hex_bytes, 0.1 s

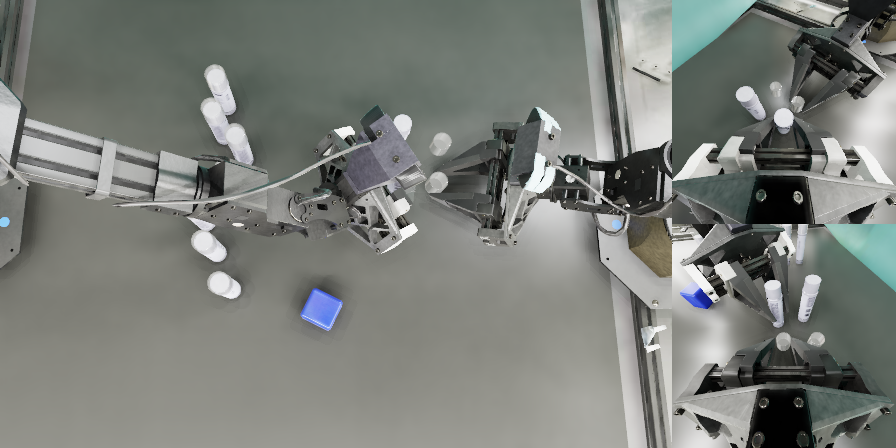R 166 652 196, -85 50 17, 20 1 98, 24. L 107 635 197, 67 62 40, 51 -1 -86, 21. Camera 677, 4 98 21, 100 -4 0

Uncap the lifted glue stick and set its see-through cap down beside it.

7F27FF807800800800C3E7FF801805800800800BFB
